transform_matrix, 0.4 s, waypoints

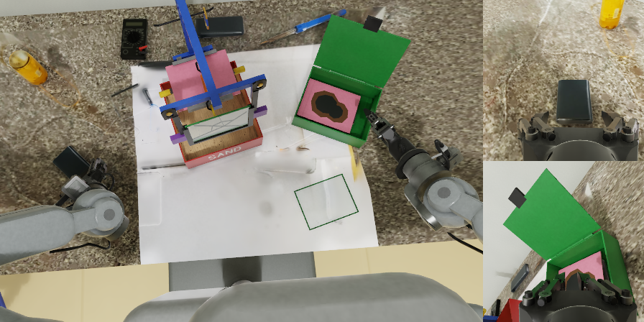R 453 -334 127, 82 25 -51, -28 -61 -74, 21. L 376 403 44, 49 47 -73, 70 -72 0, 84. Camera 129 1 1044, 24 -2 -97, -7 -100 0
right matrix: 0.497 -0.279 0.822 0.453 -0.755 -0.607 0.250 -0.334 0.429 -0.744 -0.512 0.127; gripper: 0.021
left matrix: 0.523 0.696 0.492 0.376 0.510 -0.718 0.474 0.403 0.683 0.002 -0.730 0.044; gripper: 0.084

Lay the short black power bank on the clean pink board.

right matrix: 0.495 -0.279 0.823 0.453 -0.755 -0.606 0.249 -0.334 0.429 -0.745 -0.511 0.127; gripper: 0.022
left matrix: 0.531 0.690 0.492 0.396 0.501 -0.724 0.474 0.423 0.683 -0.005 -0.730 0.013; gripper: 0.074
